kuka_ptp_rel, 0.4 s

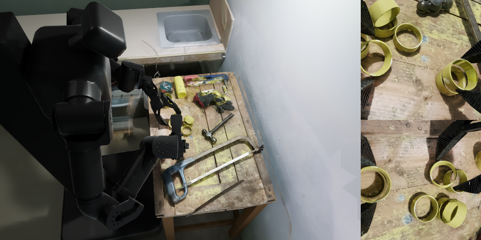R joints 3 -37 34 -133 25 57 62, 281 -80 40, 9 50 -86, 98 -20 -1, 50. L joints 12 36 -44 -136 -48 53 -45, 291 63 26, 41 -37 -83, -91 -17 -37, 63. Camera 185 -662 1086, 11 57 -82, 98 -19 0

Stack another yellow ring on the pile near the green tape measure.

R: PTP_REL {A1 0.06, A2 -0.08, A3 -0.08, A4 -0.08, A5 0.02, A6 -0.13, A7 -0.08}
R: GRIP(43.1)
L: PTP_REL {A1 0.12, A2 0.00, A3 0.27, A4 -0.04, A5 0.56, A6 -0.10, A7 0.04}
L: GRIP(43.4)
